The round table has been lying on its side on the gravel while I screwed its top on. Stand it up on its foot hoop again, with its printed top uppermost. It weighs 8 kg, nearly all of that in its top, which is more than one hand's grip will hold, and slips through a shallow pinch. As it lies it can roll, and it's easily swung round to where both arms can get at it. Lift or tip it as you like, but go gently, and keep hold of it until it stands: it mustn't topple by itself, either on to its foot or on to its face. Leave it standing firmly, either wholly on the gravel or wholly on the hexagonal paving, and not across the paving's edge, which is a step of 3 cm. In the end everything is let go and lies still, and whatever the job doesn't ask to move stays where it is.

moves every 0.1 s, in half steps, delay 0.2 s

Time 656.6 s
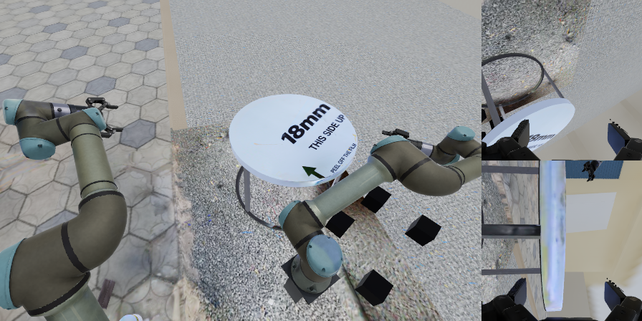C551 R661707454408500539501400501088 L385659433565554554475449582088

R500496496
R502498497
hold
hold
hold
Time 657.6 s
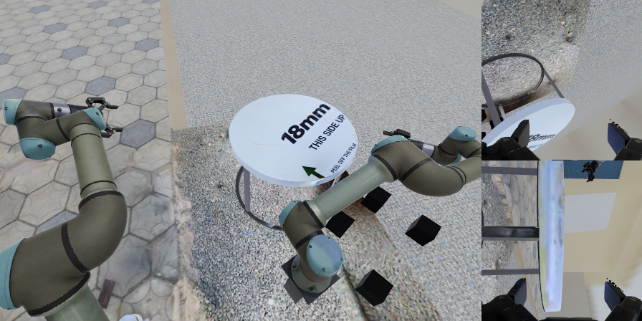C551 R662707453408500539501400501088 L385659433565554554475449582088

hold
hold
hold
hold
hold
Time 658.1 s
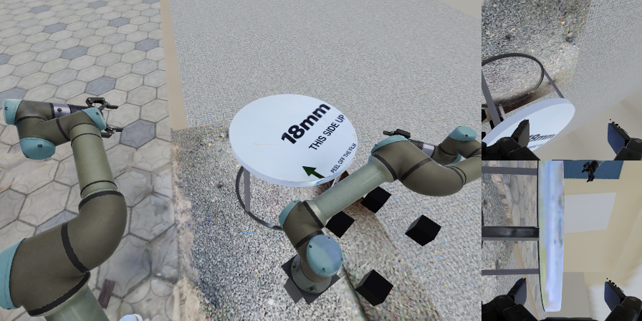C551 R662707453408500539501400501088 L385659433565554554475449582088

hold
hold
hold
hold
hold
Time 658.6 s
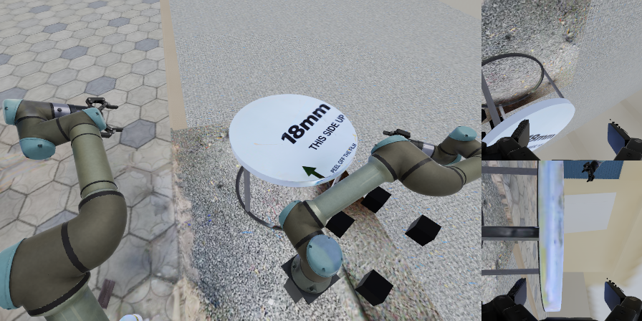C551 R662707453408500539501400501088 L385659433565554554475449582088

done
